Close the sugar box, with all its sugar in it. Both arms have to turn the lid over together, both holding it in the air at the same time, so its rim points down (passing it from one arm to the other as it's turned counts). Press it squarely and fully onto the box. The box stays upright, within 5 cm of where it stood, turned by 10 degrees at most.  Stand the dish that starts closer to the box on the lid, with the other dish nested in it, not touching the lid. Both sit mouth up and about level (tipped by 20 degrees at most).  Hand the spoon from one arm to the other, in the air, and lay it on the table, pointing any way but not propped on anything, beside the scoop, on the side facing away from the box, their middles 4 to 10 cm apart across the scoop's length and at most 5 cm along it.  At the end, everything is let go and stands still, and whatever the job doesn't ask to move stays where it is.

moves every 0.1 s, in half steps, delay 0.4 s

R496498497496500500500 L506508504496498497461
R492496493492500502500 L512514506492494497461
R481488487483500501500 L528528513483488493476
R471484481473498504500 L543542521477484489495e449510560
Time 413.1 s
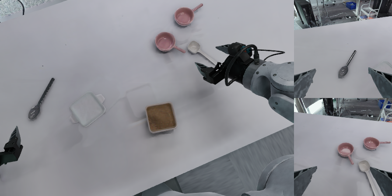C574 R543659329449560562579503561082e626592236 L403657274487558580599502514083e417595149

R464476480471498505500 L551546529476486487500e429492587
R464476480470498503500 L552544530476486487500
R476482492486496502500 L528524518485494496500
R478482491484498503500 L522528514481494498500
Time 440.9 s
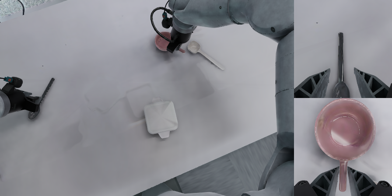C574 R529700356500600500555500584012e560581309 L405693307516590541593500464038e410568244

R503442505
R500462504
R500486504
hold
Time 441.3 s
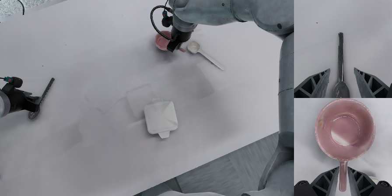C574 R528695355500600499555501584012e561578308 L405693307516590541593500464038e410568244

hold
R501498484
R501496469500498500490
R497492446500494500490
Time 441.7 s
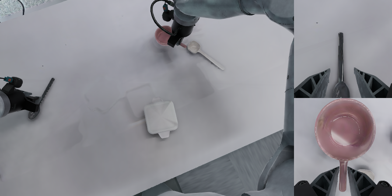C574 R528690356500600500555500584012e563574308 L405693307516590541593500464038e410568244

R494488436500492500490
R493488430499492503490e517462490
R494488432499494503490e515462489
R498486430499492498490
R493486430500492500490
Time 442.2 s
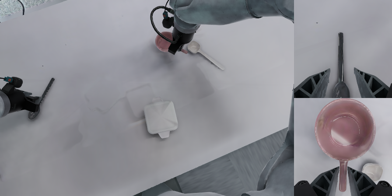C574 R528690346501600500551499586012e567570307 L405693307516590541593500464038e410568244

R495492452
R496492451499496503490
R496490440501494502490
R496490427498492501490
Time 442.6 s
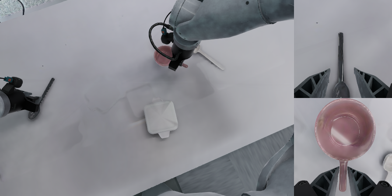C574 R527687332501600500547500588012e570564305 L405693307516590541593500464038e410568244

R496492451498494501490
R496492451500494500490
R496490440502494499490
R493490426498492501490
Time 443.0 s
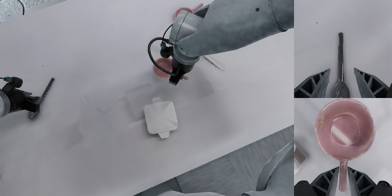C574 R527686320500600500543500590012e574562303 L405693307516590541593500464038e410568244

R495492452
R496492451500496500490
R496490440501494502490
R495490429498492501490
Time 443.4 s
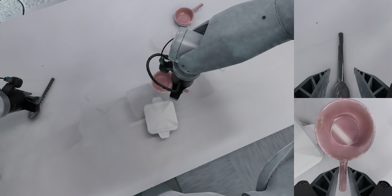C574 R526684308501600500539500592012e575560302 L405693307516590541593500464038e410568244

R498494450
R496498460500494500490
R495502462
R495504462498496501490
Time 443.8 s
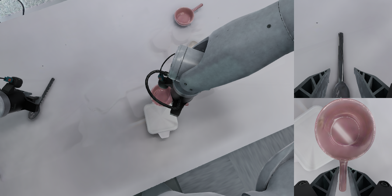C574 R525683296500600500536500593012e575558302 L405693307516590541593500464038e410568244

R497504470
R498502477500496500490
R499502485
R498506492
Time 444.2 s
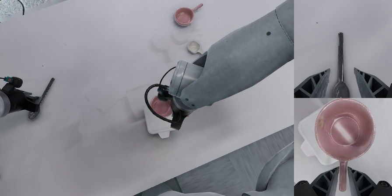C574 R525683289500600500533500594012e574558302 L405693307516590541593500464038e410568244

R498510496
R498512496
R498512496
R499510498
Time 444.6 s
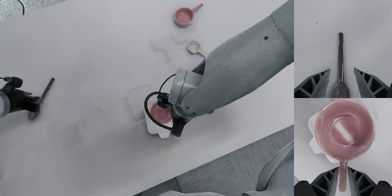C574 R525683286500600499532500595012e573559303 L405693307516590541593500464038e410568244

R499510498
R497508499
R497504499500498500517
R498502501500500500517
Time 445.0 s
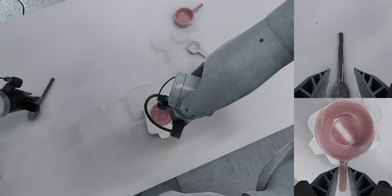C574 R525686285500600499531500595012e572561303 L405693307516590541593500464038e410568244

R500502500500500500513
hold
hold
hold
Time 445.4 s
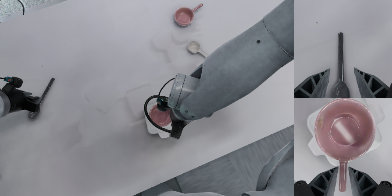C574 R524687285500600500531500595026e571562304 L405693307516590541593500464038e410568244

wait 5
R501474506
R501450511501500502500
R502456541506500508500
R508474563511500513500
R510482562510502511500
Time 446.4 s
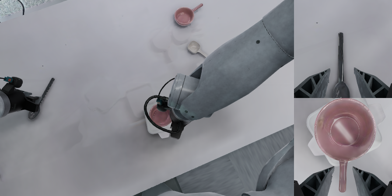C574 R525685285501600499531500595028e573561303 L405693307516590541593500464038e410568244

R510488562509502509500
R511490570510500511500
R513492574510500511500
R513494574511502513500
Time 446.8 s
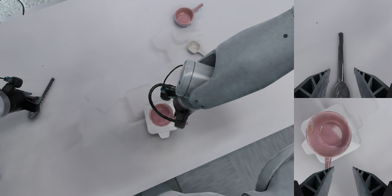C574 R526679294494600504529497596028e581556298 L405693307516590541593500464038e410568244

R513494574511502513500e542514480
R514496571510502511500
R512498572508502512500
R512502572509500514500
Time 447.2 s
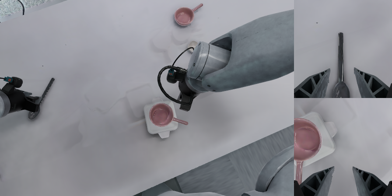C574 R528677309486598512528493596028e589556295 L405693307516590541593500464038e410568244

R515502573511500513500
R515508568510500511500
R516510570509500509500
R516512566509500509500
